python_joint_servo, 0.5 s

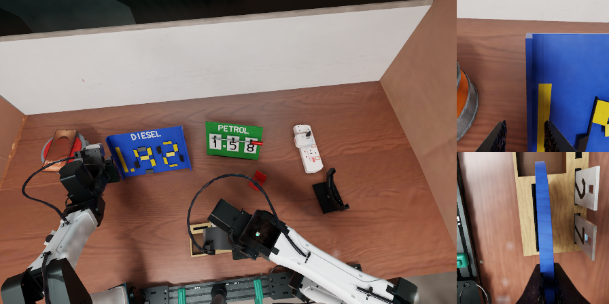R joints 52 70 60 -69 -3 -40, 135 -67 158, 8 18 -98, 100 3 9, 7. L joints 13 87 44 14 10 5, 429 332 148, 87 4 -50, 5 -100 0, 24. Camera 49 -50 878, 45 -3 -89, -10 -99 -2
right.servo_j([0.908, 1.219, 1.043, -1.196, -0.052, -0.700])
right.gripper.move(0.007)
left.servo_j([0.220, 1.525, 0.764, 0.236, 0.178, 0.084])
left.gripper.move(0.024)

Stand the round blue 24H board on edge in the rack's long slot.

right.servo_j([0.909, 1.266, 1.043, -1.196, -0.049, -0.699])
right.gripper.move(0.000)
